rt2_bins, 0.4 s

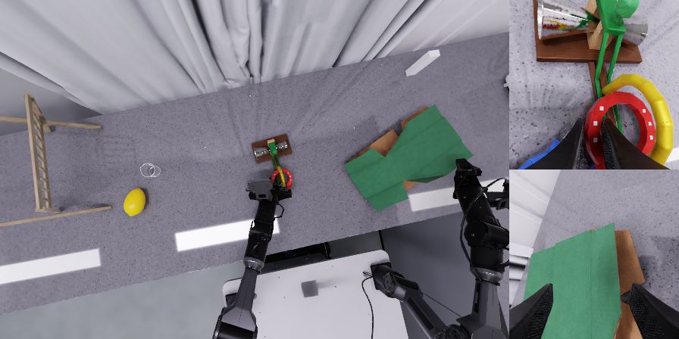R 354 -495 153, 70 -41 -58, -70 -29 -65, 71. L 442 60 27, 62 -34 -71, -13 -93 34, 16. Camera 430 129 867, 8 -1 -100, -20 -98 0

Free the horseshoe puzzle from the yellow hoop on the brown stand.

0 128 128 128 128 128 128 71 121 134 127 130 129 177 255
